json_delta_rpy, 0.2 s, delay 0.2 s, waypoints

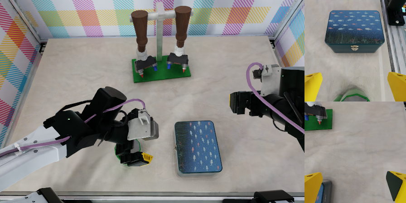R 296 -285 197, 69 4 -72, 7 -100 0, 93. L 184 23 146, 2 -73 -68, -100 -4 1, 94. Camera 1 -3 701, 49 2 -87, 0 -100 -2

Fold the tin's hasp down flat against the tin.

{"done": true}
